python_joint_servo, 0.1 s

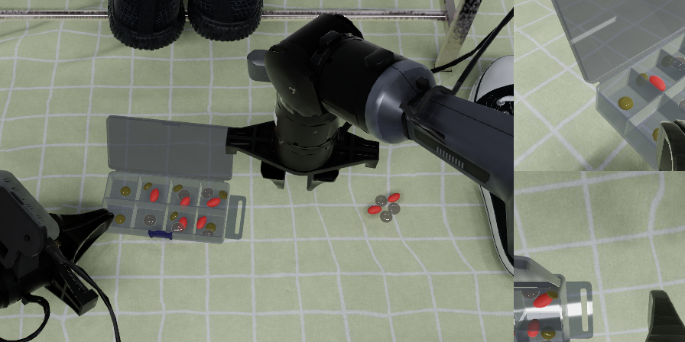R joints 37 116 -82 -1 59 45, 314 -62 51, 0 0 -100, -11 -99 0, 24. L joints -6 112 -10 40 -70 5, 270 144 31, 61 -65 -45, -72 -69 1, 0. Camera 12 -1 714, 42 -3 -91, -1 -100 2
right.servo_j([0.653, 2.018, -1.431, -0.018, 1.033, 0.785])
right.gripper.move(0.024)
left.servo_j([-0.108, 1.956, -0.181, 0.691, -1.221, 0.081])
left.gripper.move(0.000)

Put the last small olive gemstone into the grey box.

right.servo_j([0.554, 2.029, -1.428, -0.007, 1.021, 0.681])
left.servo_j([-0.115, 1.979, -0.188, 0.668, -1.219, 0.091])
